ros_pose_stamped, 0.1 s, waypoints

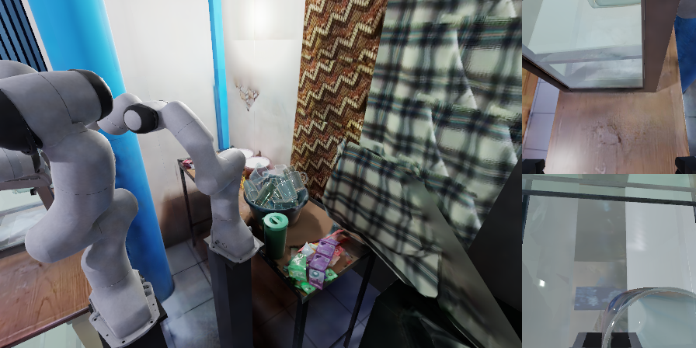R 662 272 78, 38 92 -12, -4 -12 -99, 4. L 398 359 135, 35 17 -92, -9 -97 -21, 78. Camera -681 242 590, 63 -61 -47, -69 -72 0
right_pose: {position: {x: 0.6617, y: 0.2716, z: 0.0783}, orientation: {x: -0.736, y: 0.143, z: -0.133, w: 0.648}}
right_gripper: {position: 0.0040}
left_pose: {position: {x: 0.3984, y: 0.3590, z: 0.1350}, orientation: {x: -0.978, y: 0.063, z: -0.173, w: 0.097}}
left_gripper: {position: 0.0780}

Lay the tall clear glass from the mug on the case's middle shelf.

right_pose: {position: {x: 0.6696, y: 0.2988, z: 0.0753}, orientation: {x: -0.735, y: 0.146, z: -0.139, w: 0.648}}
right_gripper: {position: 0.0000}
left_pose: {position: {x: 0.3982, y: 0.3592, z: 0.1347}, orientation: {x: -0.978, y: 0.065, z: -0.174, w: 0.100}}
